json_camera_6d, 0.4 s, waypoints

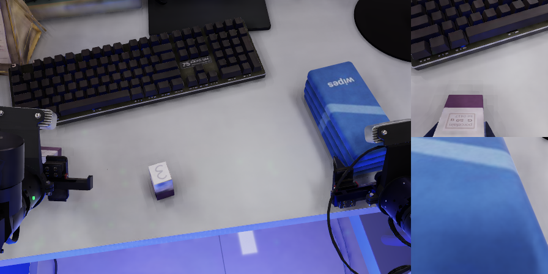R 245 34 686, -19 -46 87, 98 -18 12, 86. L -236 38 649, -3 -29 96, 100 6 5, 32. Camera 611, 0 -55 -84
{"right": {"position": [0.245, 0.034, 0.686], "rotation": [-0.100, -0.868, -0.486, 0.977, -0.178, 0.117], "gripper": 0.086}, "left": {"position": [-0.236, 0.038, 0.649], "rotation": [0.073, -0.956, -0.285, 0.997, 0.060, 0.054], "gripper": 0.032}}

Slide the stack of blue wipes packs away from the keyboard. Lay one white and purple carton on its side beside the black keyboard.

{"right": {"position": [0.252, 0.051, 0.659], "rotation": [-0.100, -0.872, -0.479, 0.978, -0.174, 0.113], "gripper": 0.086}, "left": {"position": [-0.245, 0.026, 0.650], "rotation": [-0.024, -0.892, -0.451, 0.994, -0.071, 0.088], "gripper": 0.026}}
